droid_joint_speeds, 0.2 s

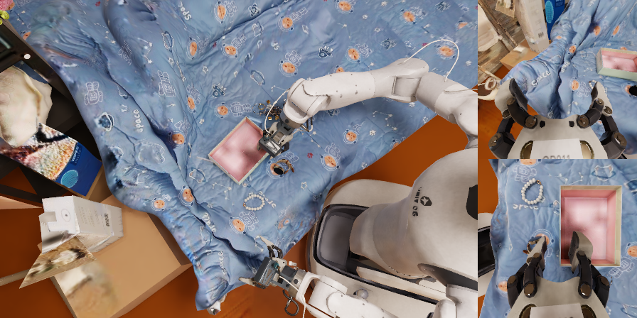R joints -49 -49 41 -86 -35 -33 54, 496 -102 99, 27 62 -74, 92 -40 0, 43. L joints 113 -80 -88 -122 79 -3 -26, 450 239 184, 95 -14 -29, -15 -99 0, 126. Camera 473 236 1236, 9 -24 -97, -94 -33 0

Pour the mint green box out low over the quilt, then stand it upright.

[-0.41, 0.62, 0.21, -0.96, -0.08, 0.31, -0.31, 0.46, 0.00, 0.00, 0.00, 0.00, 0.00, 0.00, 0.00, 0.00]
